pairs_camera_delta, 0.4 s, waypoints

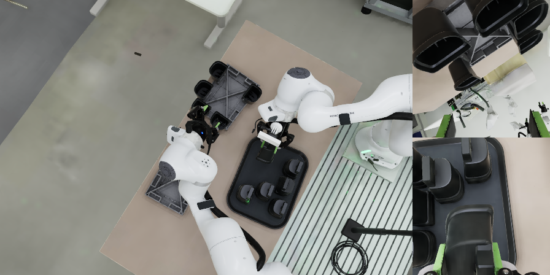R 239 36 1376, -13 69 71, -88 -41 23, 46. L 20 -85 1385, 42 -56 72, -56 -78 -28, 76. Camera 1528, 0 -23 -97

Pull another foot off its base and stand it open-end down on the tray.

R: position x=+28 y=+65 z=+24 rotation rx=+28.2 ry=+5.3 rz=-5.7 grip=-41 | L: position x=-13 y=-23 z=+35 rotation rx=-7.5 ry=-23.2 rz=+20.1 grip=-1
